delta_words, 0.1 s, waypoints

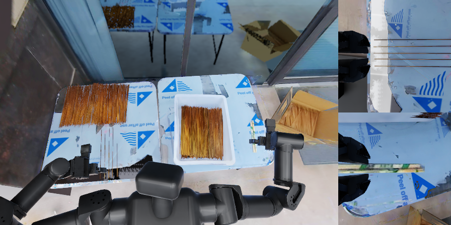R 571 1163 395, 2 95 30, 99 2 -12, 24. L -396 1149 204, 11 99 10, 98 -12 13, 11. Camera 1288, 1 88 47, 100 -1 0

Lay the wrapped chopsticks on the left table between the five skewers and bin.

R left 71 up 51 near 3 cw 2 tipright 1 close 10 L right 0 tipaway 0 open 1
